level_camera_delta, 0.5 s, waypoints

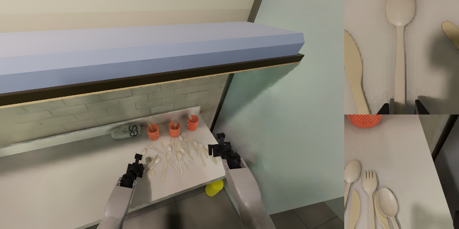R 286 696 431, -4 59 80, 99 -7 10, 90. L -225 836 361, 3 69 72, 97 15 -19, 20. Base. Camera 849, 0 70 72, 100 0 0

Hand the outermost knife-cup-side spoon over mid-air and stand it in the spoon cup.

R500500500500500500499 L500503499500500500480 B500500500
